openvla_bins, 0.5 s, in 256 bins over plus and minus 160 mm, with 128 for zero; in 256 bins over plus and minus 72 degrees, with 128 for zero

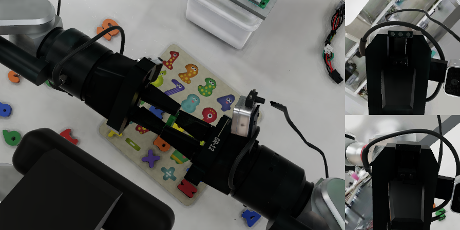R 5 19 643, -85 -52 10, 41 -52 75, 32. L -12 5 641, 85 52 -10, 36 -70 -61, 32. Camera 826, 0 -18 -98

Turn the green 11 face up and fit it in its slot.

132 130 128 128 128 128 94 125 126 129 128 128 128 61
